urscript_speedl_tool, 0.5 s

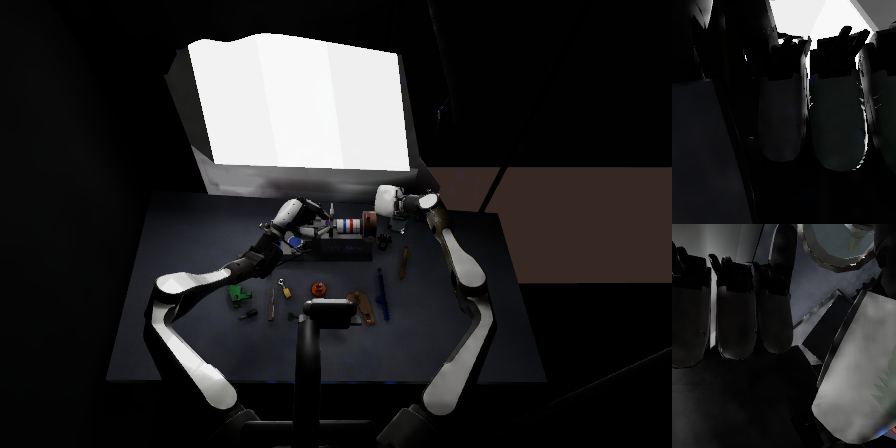R 223 1057 785, 23 96 15, 83 -12 -54, 61, tips 28 116 71, 31 32 78, 19 75 5, 35 73 -7, 50 72 -24. L -12 968 669, 99 -15 -4, 0 -28 96, 14, tips 39 -96 65, 37 -56 67, 19 -76 8, 34 -74 -5, 46 -74 -24. Camera 1137, 1 82 57, 100 -2 0

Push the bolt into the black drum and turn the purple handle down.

speedl(in_tool([0.000, 0.000, 0.000, 0.00, 0.00, 0.00]), a=5) # right
rq_move(75) # right
set_thumb([0.000, 0.000, 0.000]) # right
set_index([0.000, 0.000, 0.000]) # right
set_middle([0.000, 0.000, 0.000]) # right
set_ring([0.000, 0.000, 0.000]) # right
set_little([0.000, 0.000, 0.000]) # right
speedl(in_tool([0.005, -0.022, 0.001, 0.10, -0.01, 0.69]), a=5) # left
rq_move(255) # left
set_thumb([0.000, 0.000, 0.000]) # left
set_index([0.000, 0.000, 0.000]) # left
set_middle([0.000, 0.000, 0.000]) # left
set_ring([0.000, 0.000, 0.000]) # left
set_little([0.000, 0.000, 0.000]) # left
